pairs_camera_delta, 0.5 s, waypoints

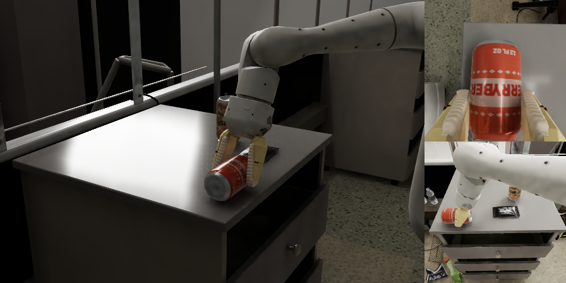R 43 69 1032, -27 96 -3, -85 -22 48, 64. Camera 448, 0 -94 -34

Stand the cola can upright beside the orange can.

position x=-18 y=-56 z=+41 rotation rx=+28.1 ry=-15.7 rz=+3.0 grip=-7
